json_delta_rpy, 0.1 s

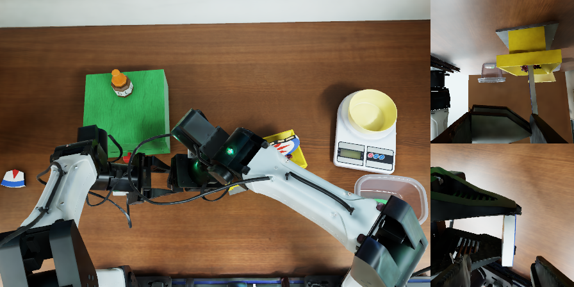R 220 122 163, -3 51 -86, 8 -86 -51, 42. L 231 145 132, 5 -85 -52, 100 3 5, 45. Camera 28 40 906, 35 1 -94, -1 -100 -1

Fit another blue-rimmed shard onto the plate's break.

{"right": {"position": {"x": 0.2, "y": 1.4, "z": -2.4}, "rotation": {"roll": 0.1, "pitch": 0.2, "yaw": 0.1}}, "left": {"grip": 0.40}}
